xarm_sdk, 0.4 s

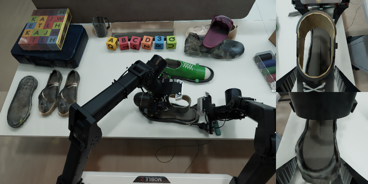R 321 -184 17, 8 84 -53, 99 -11 -2, 79. L 350 -64 109, -8 -49 -87, -99 15 1, 70. Camera -1 -4 853, 46 8 -88, 4 -100 -6
right.set_servo_cartesian([320.8, -183.9, 16.9, -177.5, -57.7, 81.3])
right.set_gripper_position(767)
left.set_servo_cartesian([349.9, -63.7, 108.7, 179.5, -29.8, -98.2])
left.set_gripper_position(673)

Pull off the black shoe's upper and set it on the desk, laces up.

right.set_servo_cartesian([320.7, -183.8, 17.0, -177.4, -57.7, 81.3])
right.set_gripper_position(374)
left.set_servo_cartesian([344.6, -64.6, 113.3, 178.5, -30.6, -98.7])
left.set_gripper_position(276)
